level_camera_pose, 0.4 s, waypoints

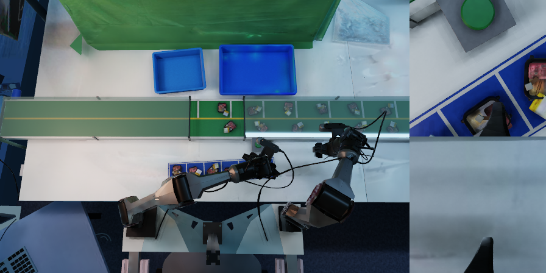R 442 1137 214, -1 100 -2, 100 0 -1, 67. L 194 1155 174, 17 97 19, 86 -5 -51, 51. Camera 1231, -2 97 24, 100 2 0
R611784303499600498600500499067 L548789294517597519586495449051

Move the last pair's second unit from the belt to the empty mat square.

R611784303500600498600500500068 L533784295514598515586495450052
